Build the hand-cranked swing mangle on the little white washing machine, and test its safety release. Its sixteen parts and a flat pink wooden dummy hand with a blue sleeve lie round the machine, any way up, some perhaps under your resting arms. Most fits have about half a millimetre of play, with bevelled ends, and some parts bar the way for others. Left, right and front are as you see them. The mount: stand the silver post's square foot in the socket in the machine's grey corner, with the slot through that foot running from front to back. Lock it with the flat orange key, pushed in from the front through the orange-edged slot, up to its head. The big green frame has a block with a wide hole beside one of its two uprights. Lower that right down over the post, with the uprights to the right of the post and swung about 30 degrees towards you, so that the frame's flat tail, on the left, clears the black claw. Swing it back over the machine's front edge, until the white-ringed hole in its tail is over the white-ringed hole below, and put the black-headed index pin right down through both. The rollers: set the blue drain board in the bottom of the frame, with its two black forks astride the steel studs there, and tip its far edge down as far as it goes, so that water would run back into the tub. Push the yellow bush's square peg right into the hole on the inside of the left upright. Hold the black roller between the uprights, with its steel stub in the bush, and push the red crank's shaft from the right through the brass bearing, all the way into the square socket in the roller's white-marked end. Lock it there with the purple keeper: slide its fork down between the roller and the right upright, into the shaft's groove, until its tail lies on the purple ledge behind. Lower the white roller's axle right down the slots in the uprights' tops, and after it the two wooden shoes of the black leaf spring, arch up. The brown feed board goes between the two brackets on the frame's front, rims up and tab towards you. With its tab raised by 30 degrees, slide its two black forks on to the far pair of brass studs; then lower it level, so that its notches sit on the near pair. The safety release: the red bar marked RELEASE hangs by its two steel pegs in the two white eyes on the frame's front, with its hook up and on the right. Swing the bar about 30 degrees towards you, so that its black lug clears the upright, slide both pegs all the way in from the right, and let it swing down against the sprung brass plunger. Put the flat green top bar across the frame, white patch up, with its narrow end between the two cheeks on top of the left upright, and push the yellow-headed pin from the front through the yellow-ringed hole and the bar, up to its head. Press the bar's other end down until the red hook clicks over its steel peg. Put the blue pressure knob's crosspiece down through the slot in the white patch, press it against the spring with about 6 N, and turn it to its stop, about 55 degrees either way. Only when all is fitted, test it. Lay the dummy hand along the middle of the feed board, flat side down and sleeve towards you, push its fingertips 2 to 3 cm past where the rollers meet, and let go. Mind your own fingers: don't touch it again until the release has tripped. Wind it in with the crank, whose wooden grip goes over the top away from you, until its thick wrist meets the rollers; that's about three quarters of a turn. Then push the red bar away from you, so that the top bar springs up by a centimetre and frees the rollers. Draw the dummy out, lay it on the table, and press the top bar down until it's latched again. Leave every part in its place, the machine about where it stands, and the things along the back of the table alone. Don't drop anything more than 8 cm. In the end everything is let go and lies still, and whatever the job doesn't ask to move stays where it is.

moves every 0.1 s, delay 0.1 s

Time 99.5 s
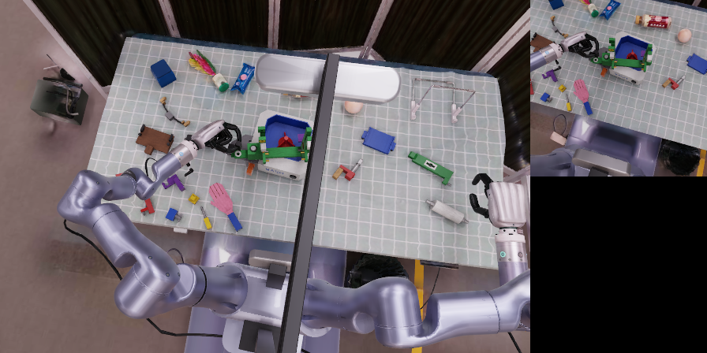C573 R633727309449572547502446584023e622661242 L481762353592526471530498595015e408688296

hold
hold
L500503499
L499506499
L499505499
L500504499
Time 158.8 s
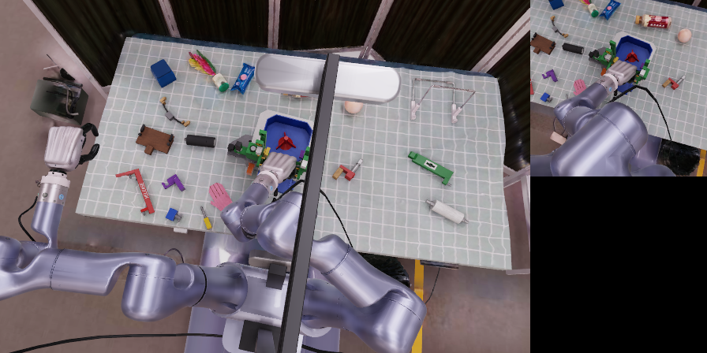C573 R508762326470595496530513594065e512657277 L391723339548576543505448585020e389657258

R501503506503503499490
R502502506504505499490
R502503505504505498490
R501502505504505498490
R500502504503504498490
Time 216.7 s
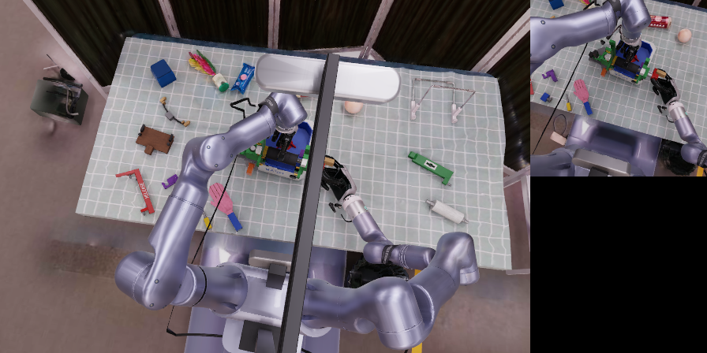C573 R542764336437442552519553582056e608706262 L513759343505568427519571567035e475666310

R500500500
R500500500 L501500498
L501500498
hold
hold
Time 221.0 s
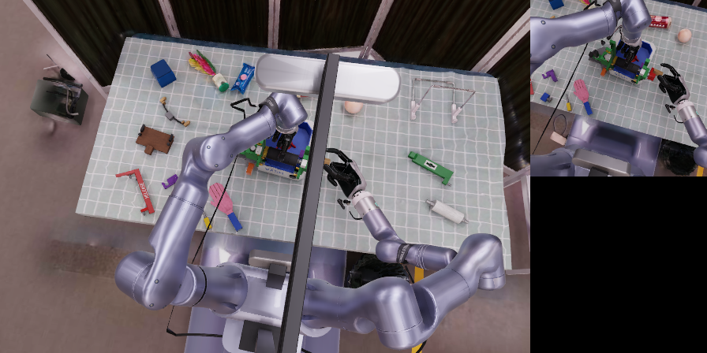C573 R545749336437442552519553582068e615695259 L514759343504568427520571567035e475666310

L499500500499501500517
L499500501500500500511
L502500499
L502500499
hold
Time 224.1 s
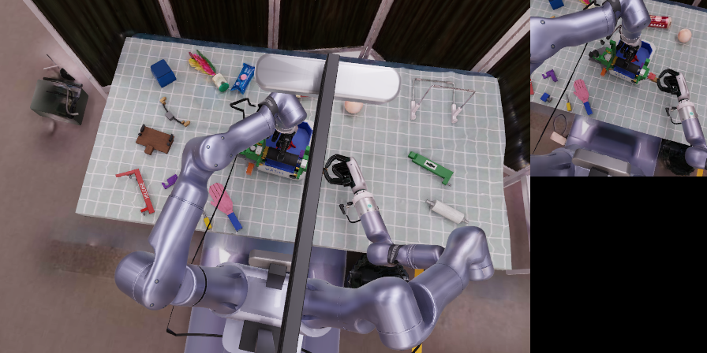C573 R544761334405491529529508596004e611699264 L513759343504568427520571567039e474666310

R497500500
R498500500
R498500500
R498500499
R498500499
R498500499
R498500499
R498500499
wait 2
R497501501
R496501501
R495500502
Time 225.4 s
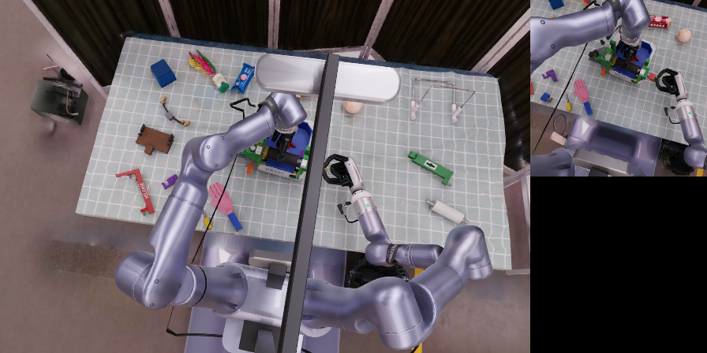C573 R543761334405491529528508596004e611699264 L513759343504568427520571567039e474666310

R495499503
R495499502
R495499502
R495499502
R494499502
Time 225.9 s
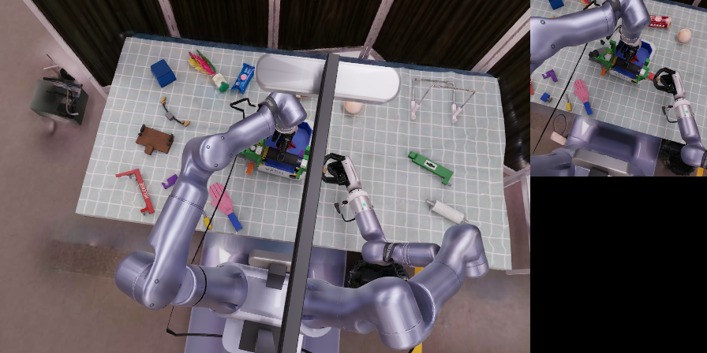C573 R541762335405491529528508596004e610700265 L513759343504568427520571567039e474666310

R496500501
R497499500
R500500500
R500500500500500500500
hold
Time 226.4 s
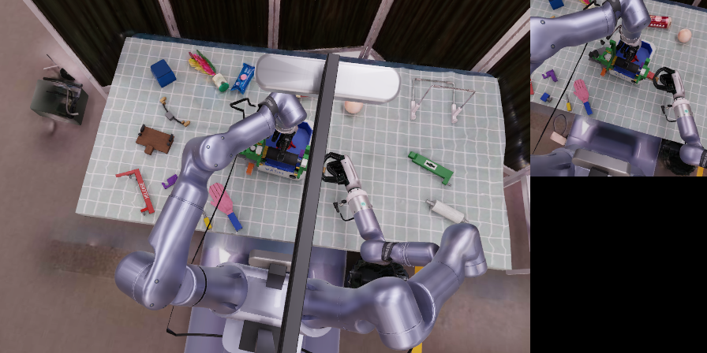C573 R541762335405491530529508595004e609701266 L513759343504568427520571567039e474666310

hold
hold
hold
R513500494 L503494505501500498500
R527500489 L505489509503500496500
R527502491 L504491508503500497500
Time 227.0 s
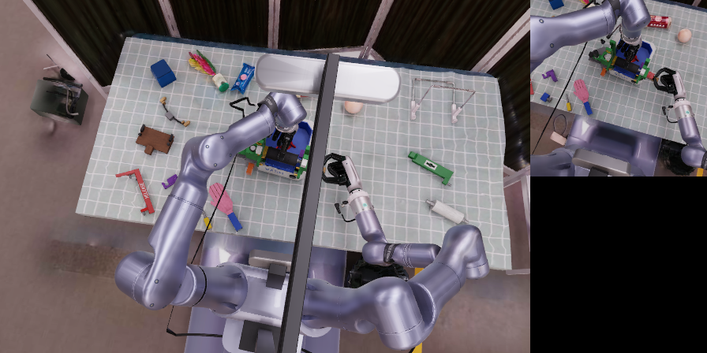C573 R543761334405490529529508595004e610700264 L514758344506569427521570568039e473665311

R528498493501500494500 L502493507505500495500
R531492491503500491500 L503492508508499492500
R535491491503501490500 L501490511509500492500
R534489491504501489500 L494485518507504495494
R534487491504500487500 L489481524505507497494
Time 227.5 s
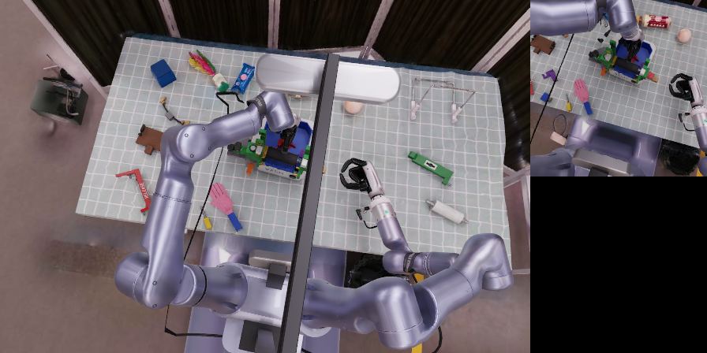C573 R557758329404500529529501596004e616691259 L516753348514575435529559575039e465657312

R533487492504501488500 L488480525504505497500
R532487493504501488500 L485486523503507497500
R531488492504501488500 L480490526503510498500
R531487492504501488500 L477491528504510499500
R521492494502501492500 L486494516502505499500
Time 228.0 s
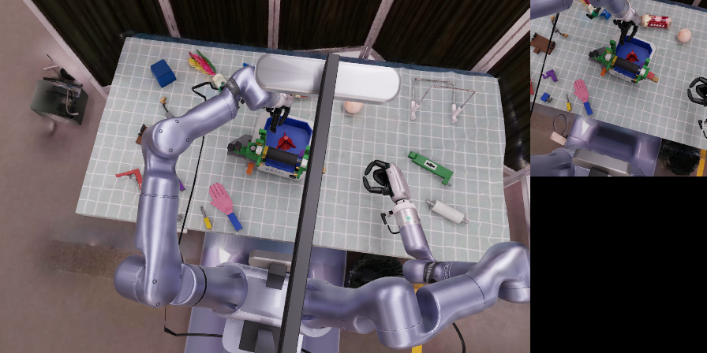C573 R573752325407518531529488595004e621681253 L508745361506579440543552573039e455656313

R523491494503501491500 L484498514503506499500
R529488492504500488500 L477500518504511499500
R534487492504501487500 L472500522505510499500
R533487492504501487500 L474502517506509499500
R534487491504501487500 L474504514506510499500
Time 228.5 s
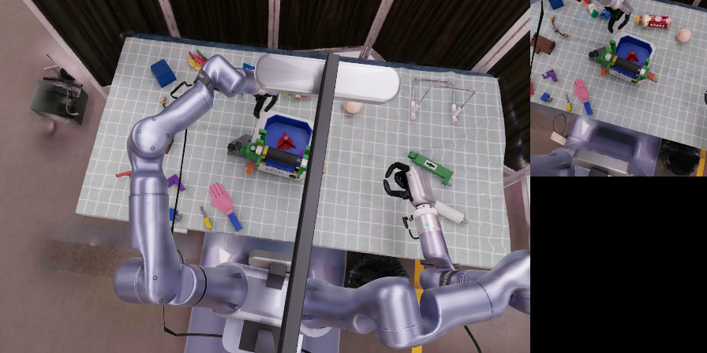C573 R586746322412533533526477594004e622673248 L497743371497584446556546569039e445659314

R533487491504501487500 L474505513506510499500
R533487491504501487500 L474507510507509499500
R534486490504500487500 L474508506508510500500
R533487491504500487500 L474508506508509500500
R533487491504501487500 L475509504508509500500
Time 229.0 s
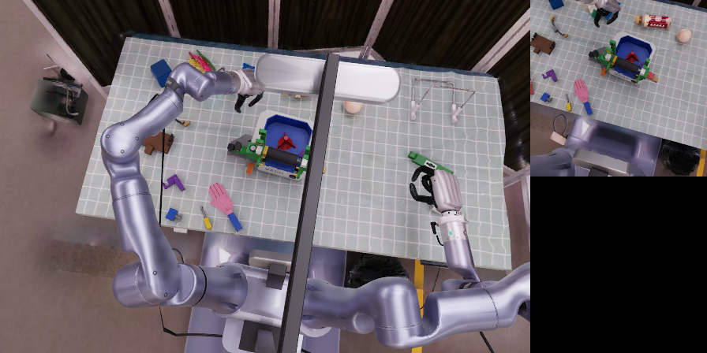C573 R602740318421549537520465591004e623665243 L484746376488590459569537562039e431663311

R533486491505501487500 L475511501509509500500
R532487491504501487500 L476511500509508500500
R532487491504501487500 L477512498509507501500
R534486490504501486500 L477513495510508501500
R532487490504501487500 L478512494510508501500
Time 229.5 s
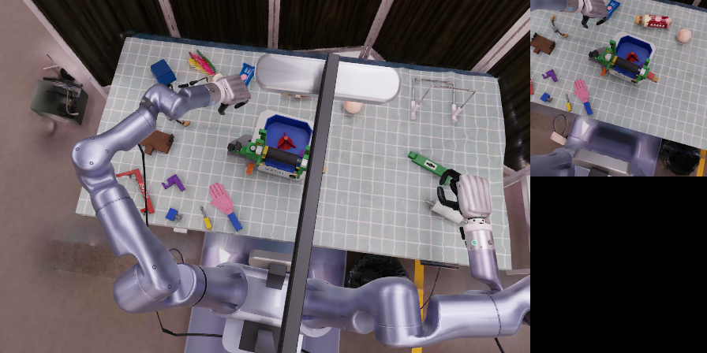C573 R617733314434562542512454588004e622662239 L473752376482596478579528555039e417668305

R531487491504500487500 L479513492510506500500
R533487491504500487500 L481513490512506501500
R532486491504501487500 L480514488511506501500e477511479
R518492494502501493500 L479515484513506502500
R505497498 L479519478514505501500
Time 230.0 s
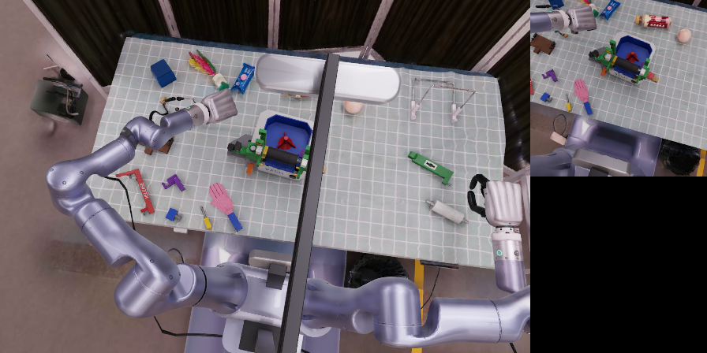C573 R632727309449572547503446584004e622661236 L463758372478597501585519549039e404674295

L485513484510505502500e484513479
L486513483510502501500
L487513479516504502500
L488516478509501501500
L490513478510501501500
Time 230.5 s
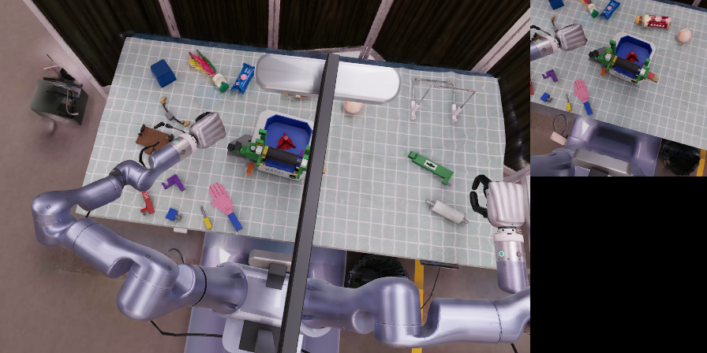C573 R633727309449572548502446584004e622661235 L454766361474593526588512546039e395683280

L489512475515502502500
L490516475509501502500
L491511477511500503500
L488510474515499504500
L490514473510499502500
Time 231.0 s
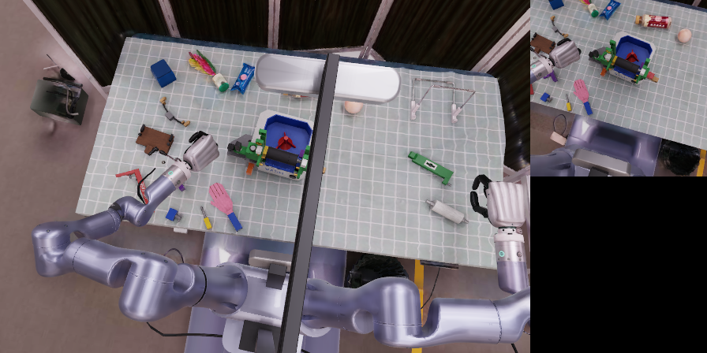C573 R633727309449572548502446584004e622661235 L448770352470584546588506547039e393692268

L492510475510499503500
L491510472514498504500
L492513472510497503500
L493510473510497503500
L491510472512496504500
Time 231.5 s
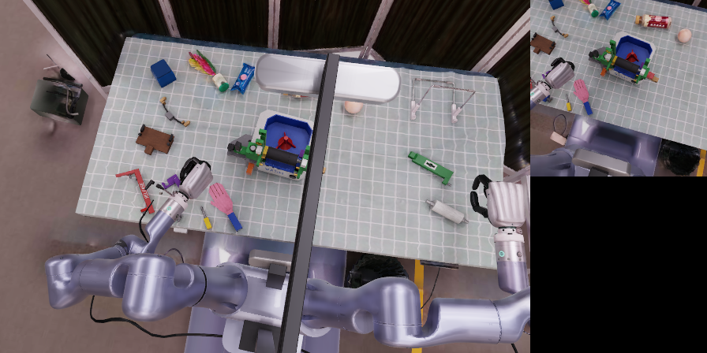C573 R633727309449572548502446584004e622661235 L443775338462570561586502551039e396704253

L492514469511497504500
L496511476509497502500
L498510482506498502500
L499509486504498501500e513513495
L499508489503498501500
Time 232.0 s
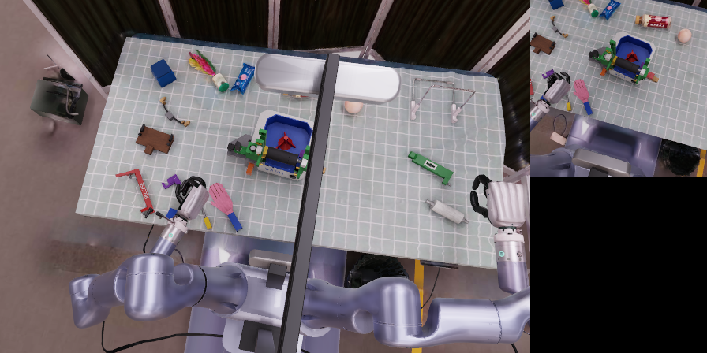C573 R633727309449572548502446584004e622661235 L438781327455558568583499556039e404714244

L500506491503499501500
L500505492
L501504493502499500500
L501504494
L501504494502500500500
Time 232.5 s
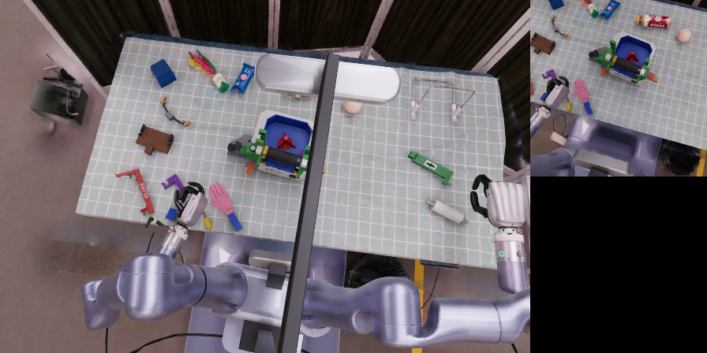C573 R633727309449572548502446584004e622661235 L437784323452554570582498558039e409719243

L500504493502500501500
L502503495
L503502497
L502500499
L503500499
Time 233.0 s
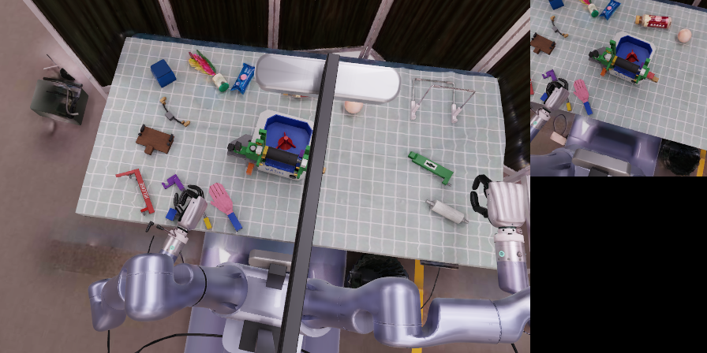C573 R633727309449572548502446584004e622661235 L436785321451552570581498558039e411721242

L503501499
L502501499
L502501499
L502501499
L502501499
L502501499
L502501499
L503500499
L503500499
L502501499
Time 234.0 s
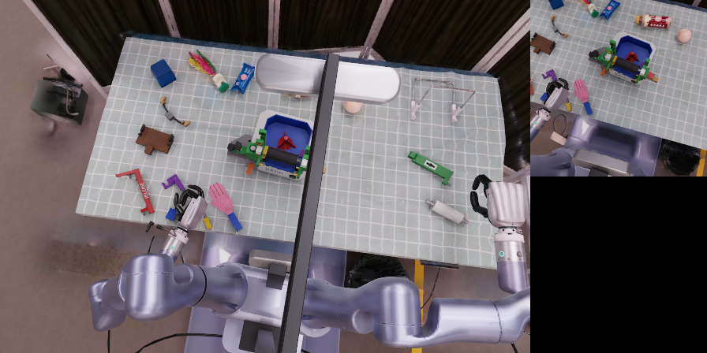C573 R633727309449572548502446584004e622661235 L436785321451552570581497558039e411721242

L502501499
L502500499
L502500499
L502501499
L502501499
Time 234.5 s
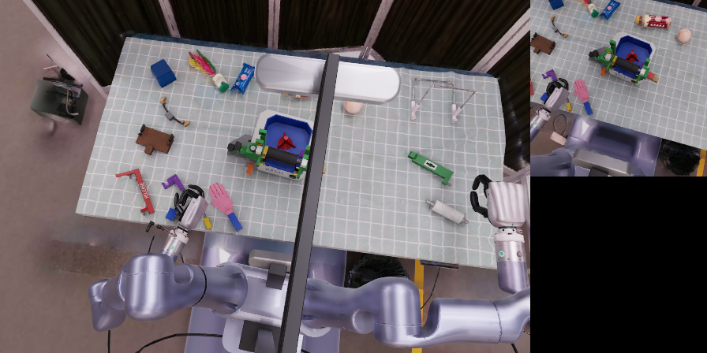C573 R633727309449572548502446584004e622661235 L436785321451552570581497558039e411721242

L502501499
L502501499
L502501499
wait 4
L496504505
L493507510
L493505511
L495503510
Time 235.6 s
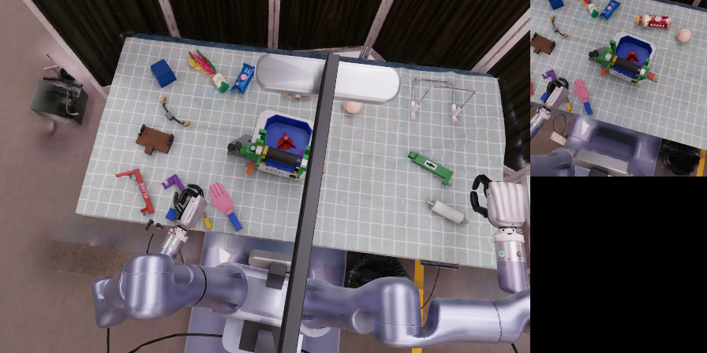C573 R633727309449572548502446584004e622661235 L435788323452552570582498558039e413722244

L495503509
L496503508
L496502506
L497502506
L496502507
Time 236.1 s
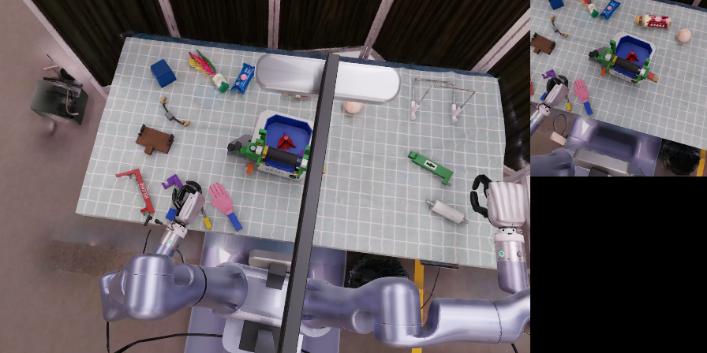C573 R633727309449572548502446584004e622661235 L433790326452552570582498558039e415724247

L497501507
L498500504
L499499502
L499499502501499500464
L499498502501499500464
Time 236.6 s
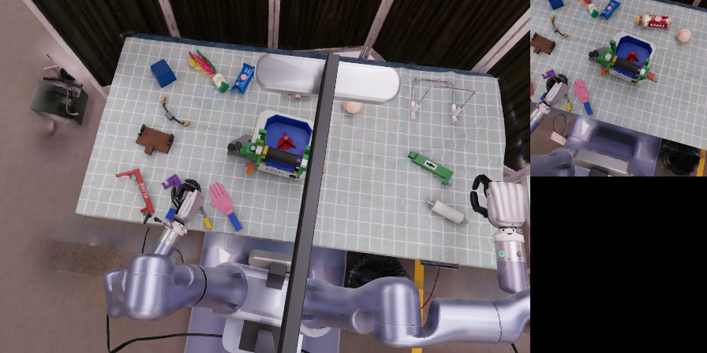C573 R633727309449572548502446584004e622661235 L432791328451552570582498558015e417725248

L500498501500499499491
L499499501500500499491
L497499501500500500491
L499499501
hold
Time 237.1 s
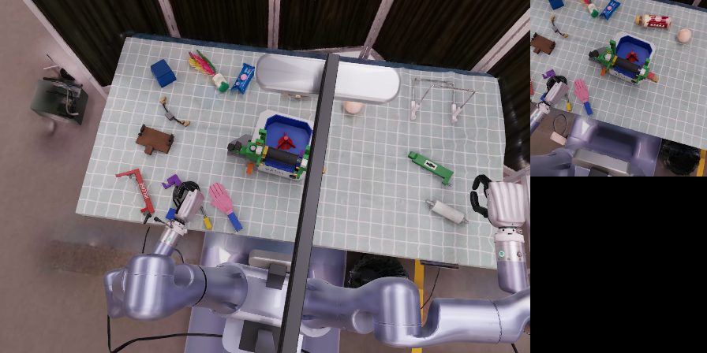C573 R633727309449572548502446584004e622661235 L432791328451552570581497558015e417725248

hold
L500498501
hold
hold
hold
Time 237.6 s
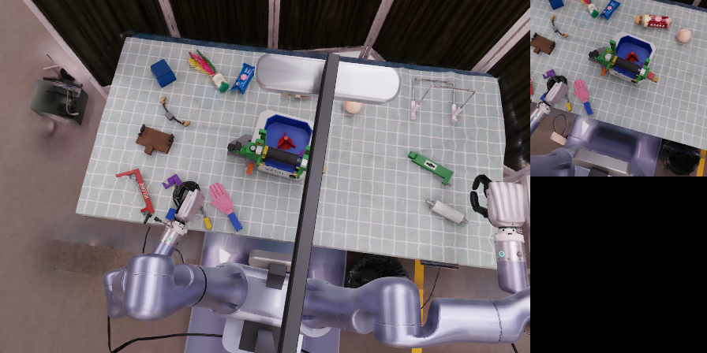C573 R633727309449572548502446584004e622661235 L432791328452552570581497558015e416724248

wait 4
L500485500
L500470500
L489459500
L481454502498499499491
L473451507496498497491
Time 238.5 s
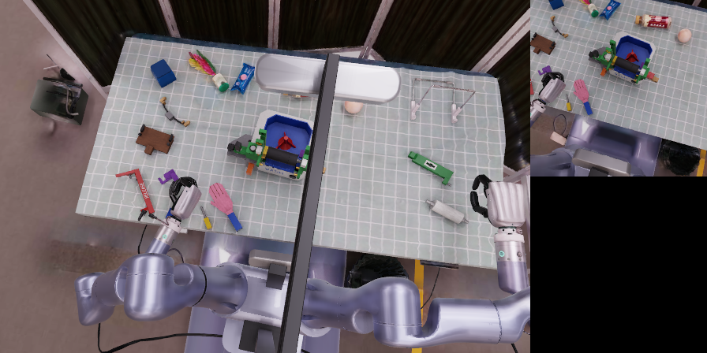C573 R633727309449572548502446584004e622661235 L431777329452552571581496558015e404713245

L471453511495498495491
L471454516494496493491
L472454520492495491491
L476456524490494488491
L479458527490494487491
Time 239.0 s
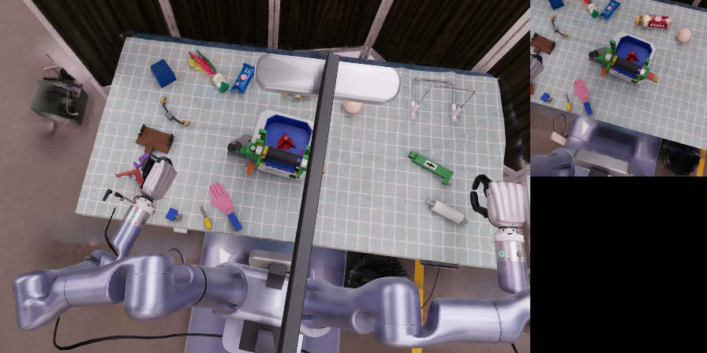C573 R633727309449572548502446584004e622661235 L418752336457567561577492564015e389686246

L487462527490494487491
L491465526489494487491
L499468526489494486491
L502470526490494487491
L511472524490494487491
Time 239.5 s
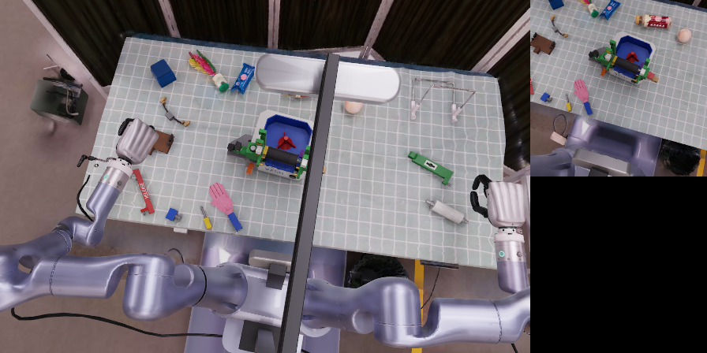C573 R633727309449572548502446584004e622661235 L413734350472587541566486574015e388659255

L515473524490494487491
L522476522489495486491
L525477520489494486491e517468519
L530480516490495487491
L531483513492495489491
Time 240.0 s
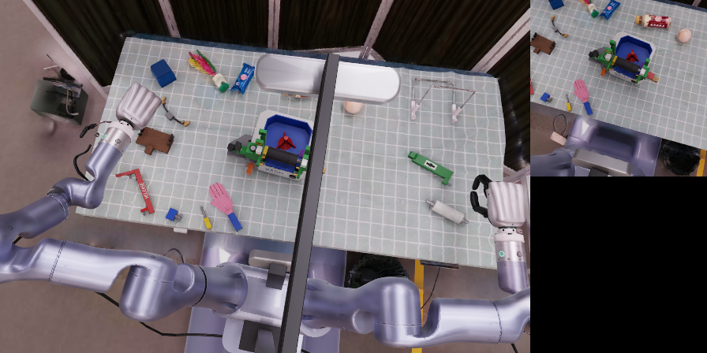C573 R633727309449572548502446584004e622661235 L423722361493597521553486583015e395643264

L526488509493496491491
L527490507493497491491
L530491506493496490491
L534489506493496490491
L535491503493496491491
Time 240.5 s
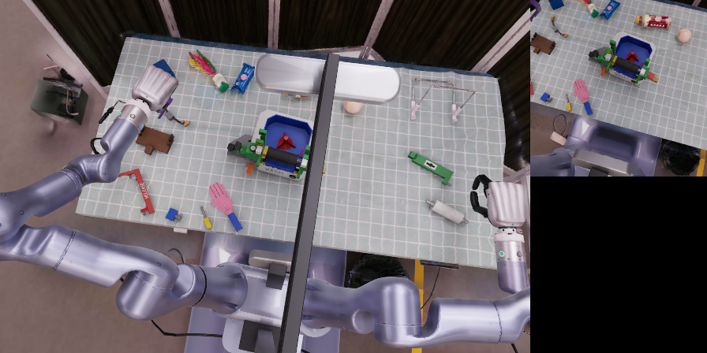C573 R633727309449572548502446584004e622661235 L438715365509599509544488589015e402634271

L536492502494496491491
L536493501494496491491
L523495501496498494491
L523495500496498495491
L529496498495497494491
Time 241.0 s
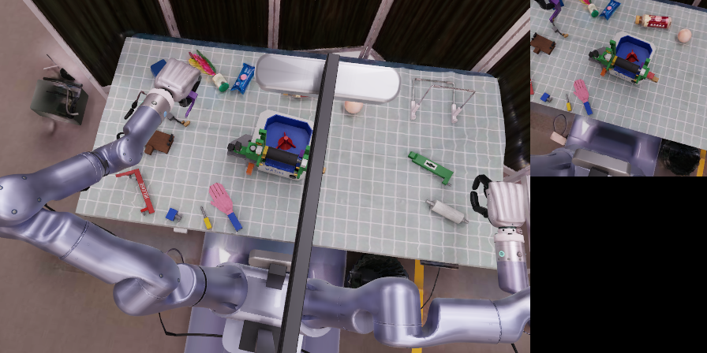C573 R633727309449572548502446584004e622661235 L454712366522597500538491592015e410629277

L538495497495497492491
L524498498496498495491
L524500496496498496491
L529500495496497495491
L538500493495498493491
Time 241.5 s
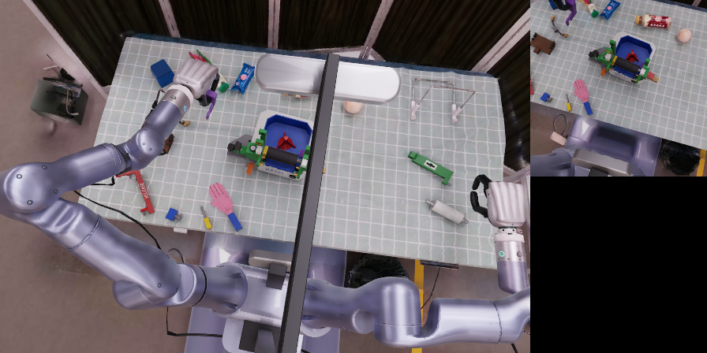C573 R633727309449572548502446584004e622661235 L468710365532595494532495594015e417626282

L524501496497499496491
L523502495497499496491
L529503493496498495491
L537503490496498495491
L523502494498498497491
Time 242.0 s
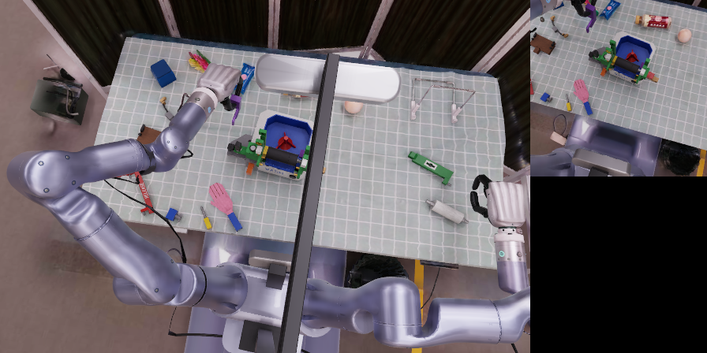C573 R633727309449572548502446584004e622661235 L484710362541591489529498596015e423626288

L523504493498499497491
L529507491497498496491
L537508487496500496491e524503515
L523506492498500498491e518501509
L521508493499499499491
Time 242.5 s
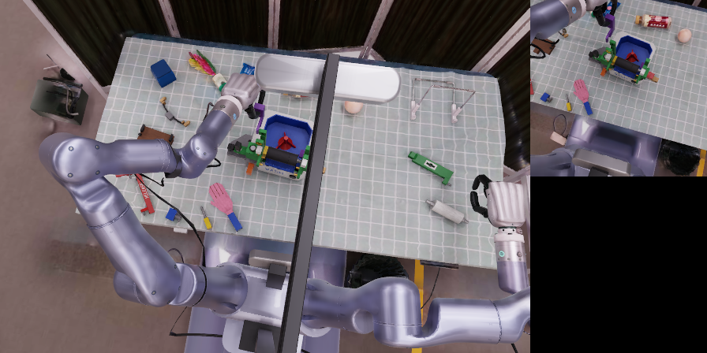C573 R633727309449572548502446584004e622661235 L498713357547587486527501596015e432627294

L525513492499499499491
L533516487498500498491
L521510492
L519514493
L522520493
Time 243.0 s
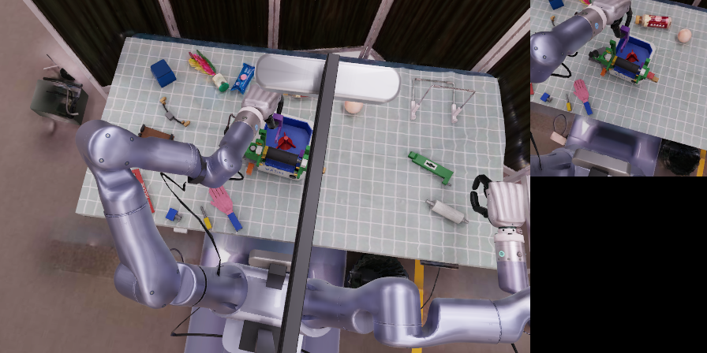C573 R633727309449572548502446584004e622661235 L510719354549586486525502597015e443632301

L526524489
L518516494
L512515497
L510516499
L509516497
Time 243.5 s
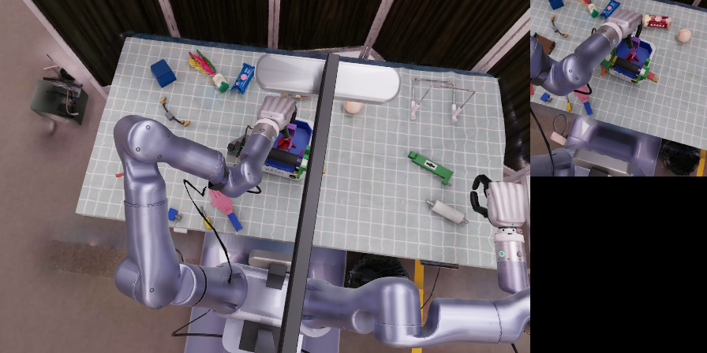C573 R633727309449572548502446584004e622661235 L518728350549586485525502597015e452639306

L508512498
L506510499
L505509499
L505508499
L505507499
